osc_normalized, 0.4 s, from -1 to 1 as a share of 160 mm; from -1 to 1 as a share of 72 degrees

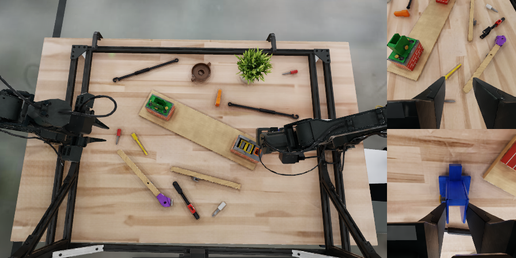R 19 -280 40, 26 2 -96, -5 100 1, 23. L -21 281 188, -8 -65 -75, -99 11 0, 33. Camera -170 12 913, 23 1 -97, 2 -100 0

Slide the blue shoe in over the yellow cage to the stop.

[0.001, 0.002, 0.158, -0.002, 0.000, 0.000, 1.00, 0.000, 0.000, 0.000, 0.000, 0.000, 0.000, 0.18]
